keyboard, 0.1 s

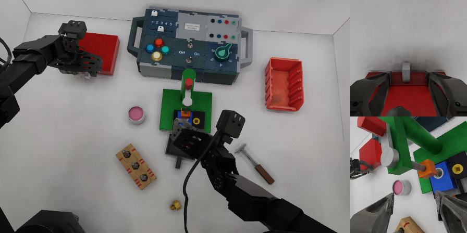R 35 611 159, -34 63 70, 74 64 -22, 54. L -280 741 376, 1 99 15, -99 0 12, 57. Camera 774, 1 96 29, 100 -1 0

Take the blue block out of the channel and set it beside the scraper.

R> f7 s1 i2 l4
